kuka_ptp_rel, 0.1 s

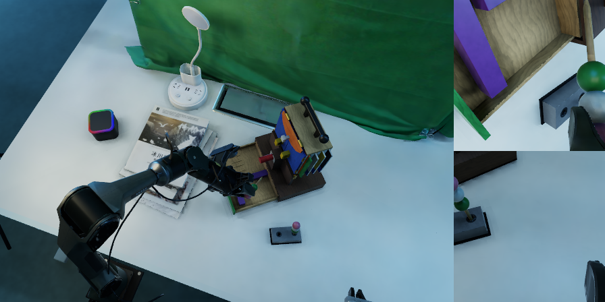R joints 9 16 -17 -4 41 5, 165 -280 162, 80 8 -60, 10 -100 0, 12. L joints -25 101 -64 -54 44 0, 327 33 118, 13 -68 -72, 20 -70 69, 20. Camera 31 -19 1020, 39 15 -91, 35 -94 0

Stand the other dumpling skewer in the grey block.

R: GRIP(11.3)
L: PTP_REL {A1 -0.54, A2 -0.28, A3 0.10, A4 -0.42, A5 0.58, A6 -4.17}
L: GRIP(12.8)
